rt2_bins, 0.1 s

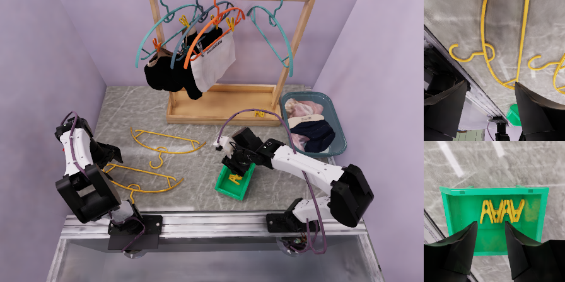R 201 -84 111, 25 46 -85, 90 -43 3, 41. L 184 386 138, -1 -1 -100, 94 -33 -1, 69. Camera -192 22 954, 52 -2 -85, -2 -100 1

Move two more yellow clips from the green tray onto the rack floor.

0 128 128 128 128 128 128 137 128 128 128 128 128 128 48
